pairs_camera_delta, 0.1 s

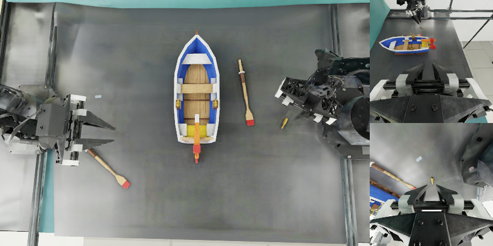R 294 -24 769, -9 36 93, 87 49 -11, 25. L -176 26 650, 86 13 49, -5 98 -18, 22. Camera 816, -3 -18 -98

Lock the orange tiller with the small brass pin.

R: position x=+0 y=+1 z=+6 rotation rx=+0.3 ry=+0.3 rz=-0.5 grip=+1 | L: position x=+0 y=+0 z=+0 rotation rx=-0.1 ry=+0.0 rz=+0.0 grip=+1
